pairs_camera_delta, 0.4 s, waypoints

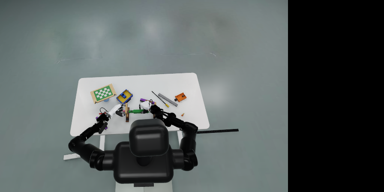R -30 130 1345, -66 51 55, -27 -85 46, 23, tips -45 122 184, -48 168 203, -49 123 148, -68 130 138, -88 137 128. L -146 122 1326, 97 11 23, -1 -88 47, 43, tips 36 105 189, 38 183 200, 43 125 148, 65 130 140, 85 134 133. Camera 1309, 0 -47 -88

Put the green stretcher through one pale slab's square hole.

R: position x=-5 y=+0 z=+0 rotation rx=-1.1 ry=-0.6 rz=+2.0 grip=-23 thumb thumb_x=+0 thumb_y=+0 thumb_z=+0 | L: position x=+0 y=+0 z=+0 rotation rx=-0.1 ry=+0.0 rz=+0.1 grip=-43 thumb thumb_x=+0 thumb_y=+0 thumb_z=+0 index index_x=+0 index_y=+1 index_z=+0
